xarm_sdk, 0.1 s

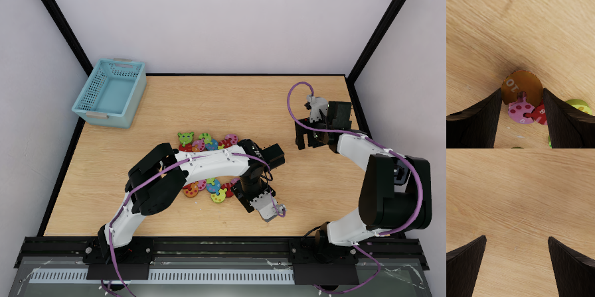R 374 -305 76, 66 17 -73, 27 -96 2, 76. L 171 -90 37, -25 -19 -95, -54 84 -3, 49. Camera -119 -3 849, 50 0 -86, 0 -100 0
right.set_servo_cartesian([373.5, -305.3, 75.6, 178.8, -42.8, 16.3])
right.set_gripper_position(724)
left.set_servo_cartesian([170.7, -90.3, 37.3, -178.2, -18.4, -148.0])
left.set_gripper_position(468)

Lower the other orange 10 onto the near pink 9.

right.set_servo_cartesian([373.5, -305.1, 75.7, 178.8, -42.9, 16.5])
right.set_gripper_position(727)
left.set_servo_cartesian([166.9, -84.6, 36.2, -179.9, -19.1, -147.5])
left.set_gripper_position(347)
